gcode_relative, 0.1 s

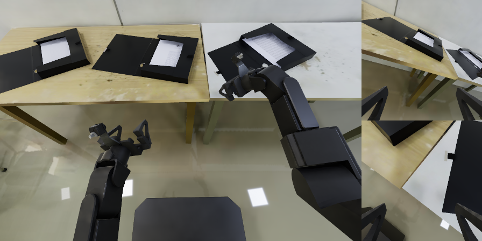R 654 -172 89, 53 36 -77, 58 -82 2, 100. L 459 185 129, 96 -14 -22, -4 -92 40, 99. Base. Camera 216 29 575, 50 0 -86, -2 -100 -1

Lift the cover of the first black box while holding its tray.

T1 G91 G1 X3.0 Y1.2 Z2.4 A0.2 B0.0 C0.5 S98.7
T2 G91 G1 X-3.6 Y-6.4 Z-0.6 A-0.7 B0.1 C-0.5 S99.3
